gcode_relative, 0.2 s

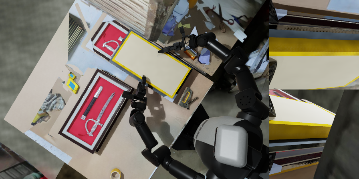R 541 -394 90, 72 59 -38, -7 -48 -87, 63. L 554 -143 94, 30 -76 -57, -2 -61 79, 66. Camera 555 17 1343, 1 -5 -100, -87 -49 2

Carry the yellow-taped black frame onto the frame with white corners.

T1 G91 G1 X0.1 Y0.2 Z-8.2 A0.0 B0.2 C0.1 S23.9
T2 G91 G1 X-0.1 Y0.2 Z-7.7 A0.1 B0.2 C-0.1 S25.2
